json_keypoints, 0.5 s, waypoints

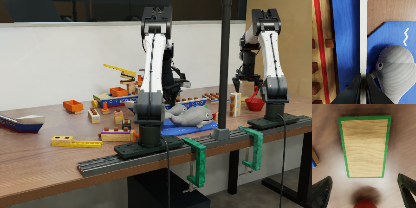R 361 -460 50, 0 0 -100, -44 -90 0, 87. L 355 -35 50, 3 -25 -97, -100 -1 -2, 7. Camera -784 651 379, 86 -46 -24, -47 -88 0
{"right": {"points": [360.9, -460.4, 170.1, 384.2, -412.1, 50.0, 337.3, -508.6, 50.1]}, "left": {"points": [352.1, -5.8, 166.0, 341.5, -35.6, 49.4, 368.9, -35.3, 50.1]}}

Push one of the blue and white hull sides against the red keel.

{"right": {"points": [360.5, -460.1, 170.1, 383.4, -411.7, 50.1, 337.1, -508.3, 50.1]}, "left": {"points": [358.9, -9.8, 165.5, 350.7, -40.2, 49.2, 370.7, -40.1, 49.5]}}
